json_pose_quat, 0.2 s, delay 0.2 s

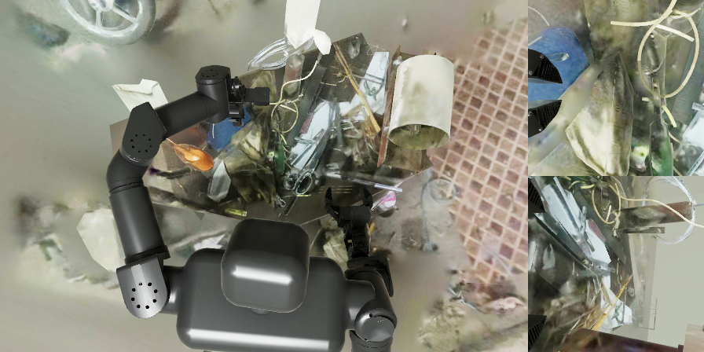R 363 -235 103, 95 13 -30, 13 -99 0, 94. L 568 123 92, 4 -13 -99, -100 -1 -4, 18. Camera 5 3 1254, 30 2 -95, 8 -100 1
{"right": {"position": [0.363, -0.235, 0.103], "rotation": [0.041, -0.804, -0.053, -0.591], "gripper": 0.094}, "left": {"position": [0.568, 0.123, 0.092], "rotation": [0.033, 0.706, -0.704, 0.062], "gripper": 0.018}}

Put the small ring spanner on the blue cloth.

{"left": {"position": [0.470, 0.063, 0.095], "rotation": [0.021, 0.574, -0.818, 0.040]}}
